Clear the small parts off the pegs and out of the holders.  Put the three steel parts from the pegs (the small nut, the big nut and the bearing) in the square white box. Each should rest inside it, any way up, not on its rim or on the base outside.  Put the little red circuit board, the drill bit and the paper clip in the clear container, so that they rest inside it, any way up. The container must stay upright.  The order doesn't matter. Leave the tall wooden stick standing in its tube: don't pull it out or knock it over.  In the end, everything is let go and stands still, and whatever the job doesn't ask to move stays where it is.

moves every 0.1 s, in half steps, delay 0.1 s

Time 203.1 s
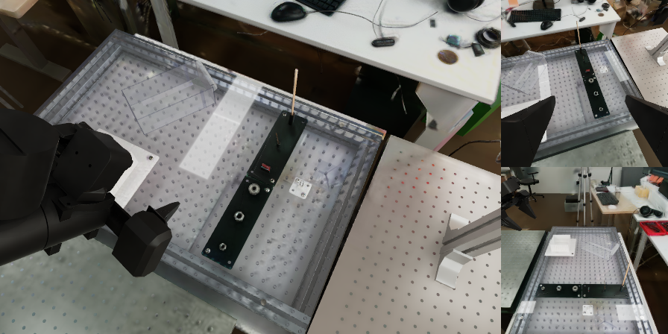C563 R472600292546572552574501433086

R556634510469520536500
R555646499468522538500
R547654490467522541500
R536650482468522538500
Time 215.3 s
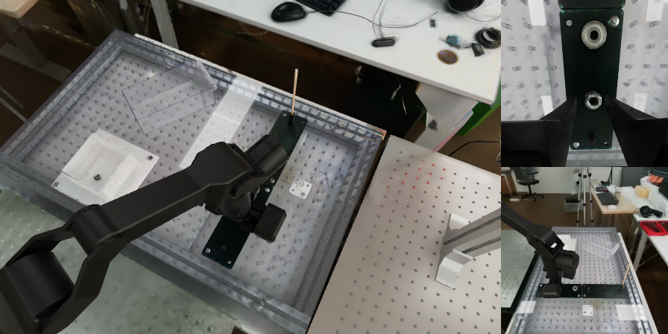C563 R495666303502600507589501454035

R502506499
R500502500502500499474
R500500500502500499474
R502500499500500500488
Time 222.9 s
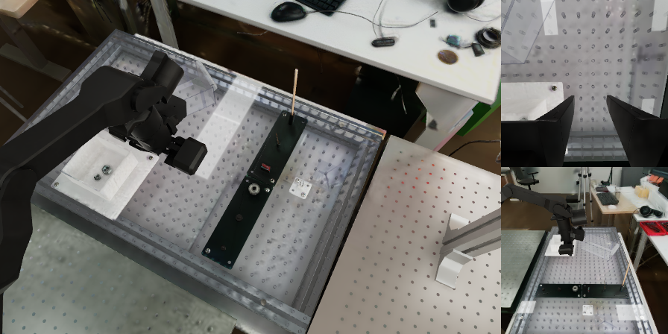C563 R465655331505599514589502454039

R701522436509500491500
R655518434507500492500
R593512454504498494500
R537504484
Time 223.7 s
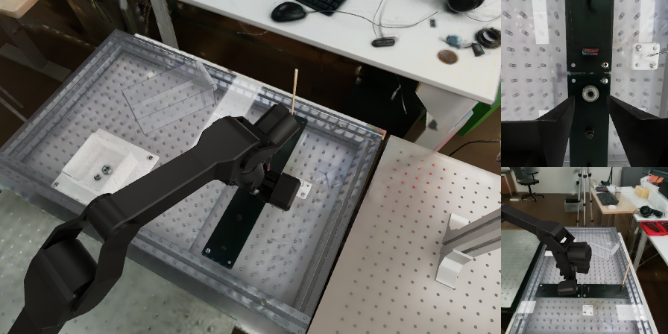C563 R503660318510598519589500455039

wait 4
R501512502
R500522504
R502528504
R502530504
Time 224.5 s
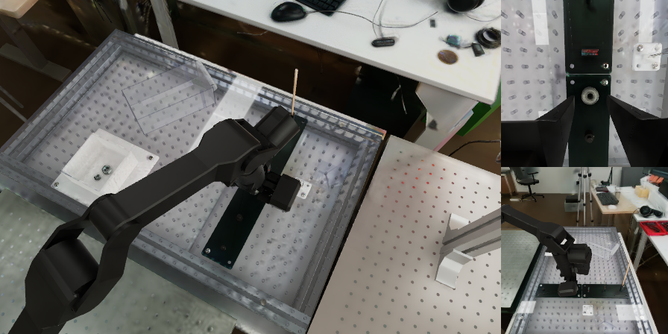C563 R503661318510598520589500455039

R501522502
R501516502
R501510502500502500495
R500508500500502500495
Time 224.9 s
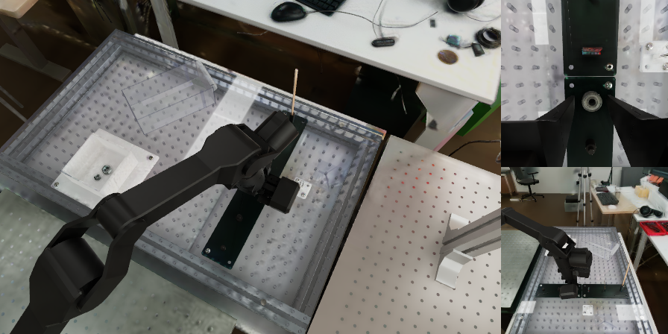C563 R504666319510598520589500455037

R498506501500500500478
R500502500500500500481
R500500500500500500491
R502500499500500500493
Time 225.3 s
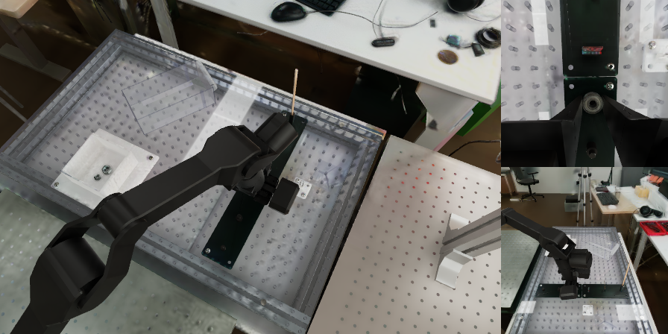C563 R503667319510598520589500454021

R502500499500500500493
R500498500500500500493
R500494500
R500488500
R500476500
R500468500
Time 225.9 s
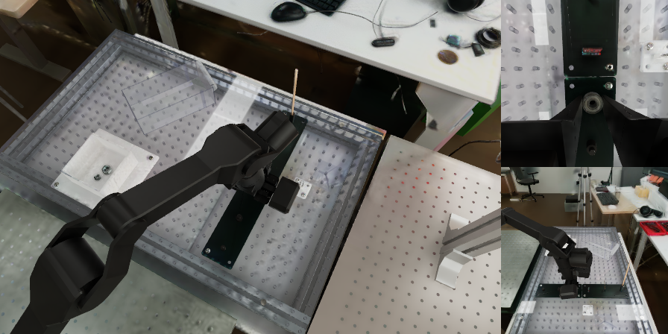C563 R503665319510598520589500454021

R488446504
R478428504504500498490
R449430510502500499490
R428440516498498501490
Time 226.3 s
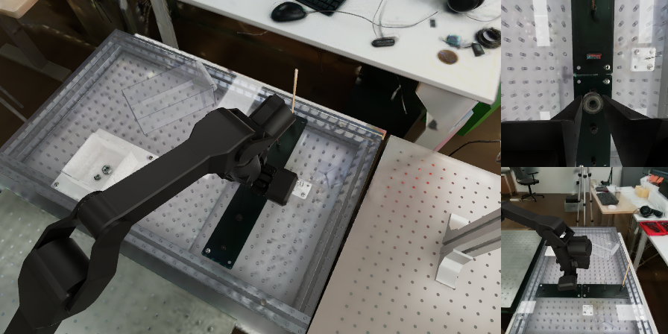C563 R501656319510597520589500454021

R449468510496500502504
R484490504
R503500496
hold
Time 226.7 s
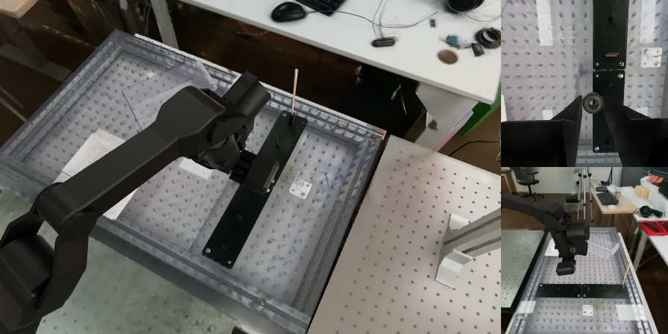C563 R492648322509597520589501455020

hold
hold
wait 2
R487500509
R446504531
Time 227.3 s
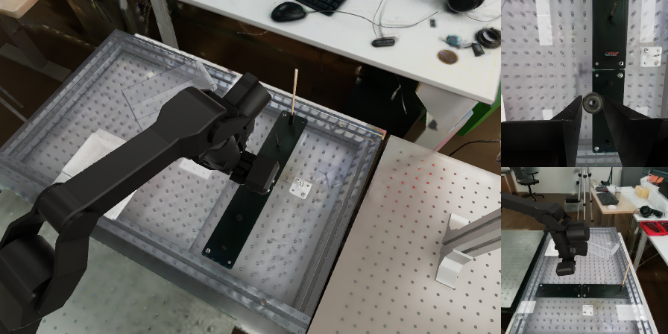C563 R492648321509598520589501454020

R390510557498500501500
R340514573
R307514571499500503500
R291516552
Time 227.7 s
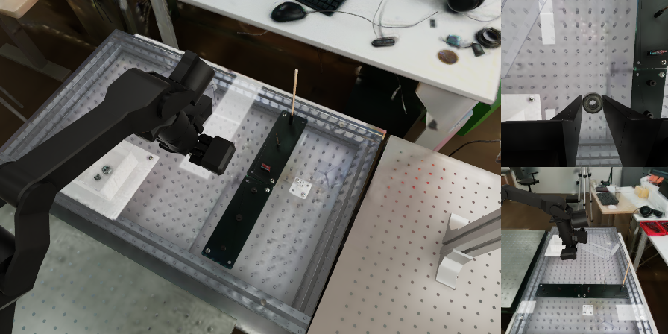C563 R473649331510598519589500455020

R296516530
R318516510
R359512499
R416506493
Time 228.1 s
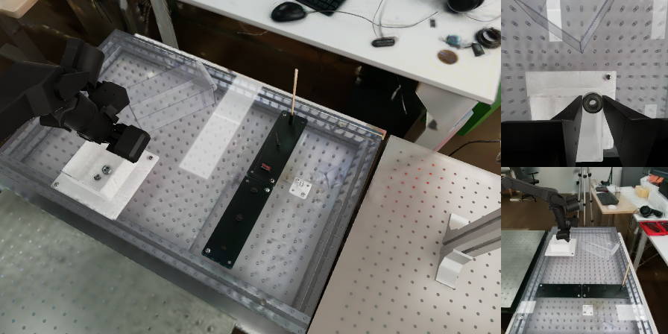C563 R433652339509598519589500455020

R469502495
R497500499
hold
hold
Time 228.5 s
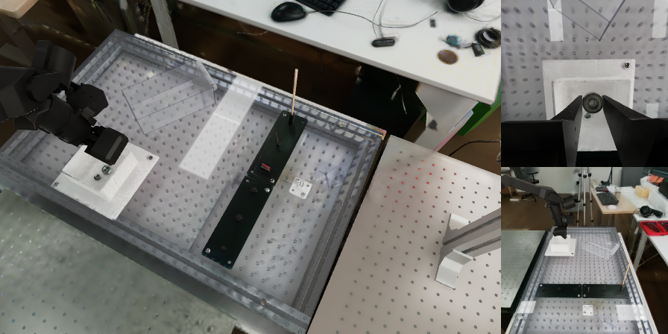C563 R423653338510598519589500454020

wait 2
R500512500
R497524499
R499534498
R499520498
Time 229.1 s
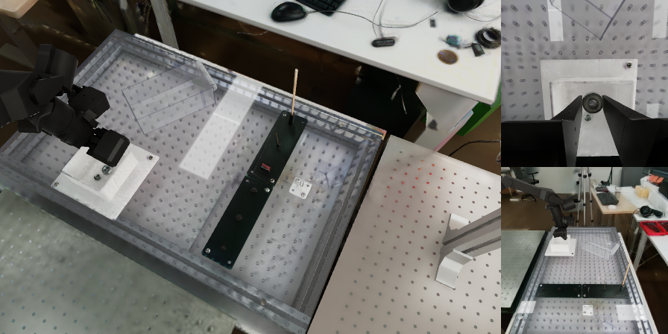C563 R422655338510598519589500454020

R500518500
R500524500
R497532499
R499522498
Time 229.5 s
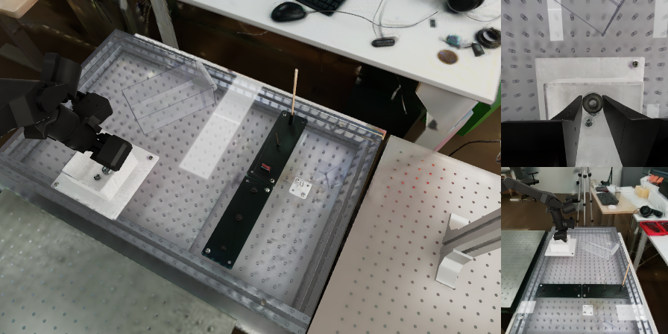C563 R422659338510598519589500454020

R499522498
R500526500
R500532500
R500520500
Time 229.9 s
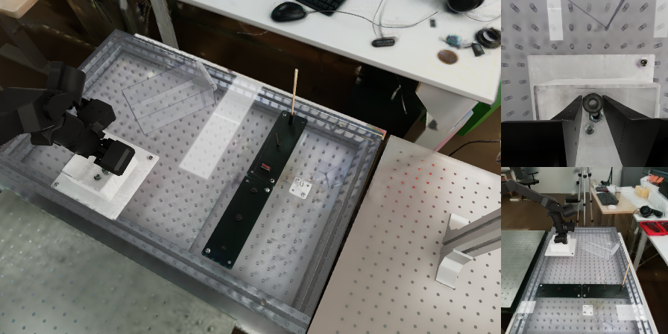C563 R422665338510598519589500454020

R500512500
R500508500
R500506500
R497504499
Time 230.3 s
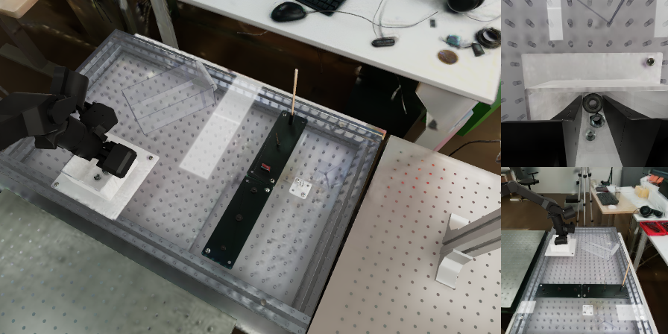C563 R422667338510598519589500454020

R499502498500500500515
R500500500500500500515
R502498499500500500509
hold
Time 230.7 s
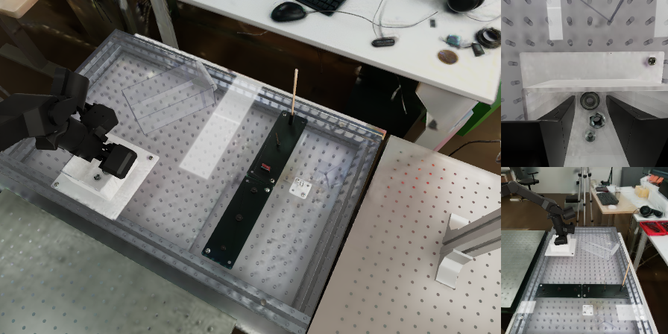C563 R422668338510598519589500454036

R506466499
R511434499502500499500
R526418498
R539420494504498498500
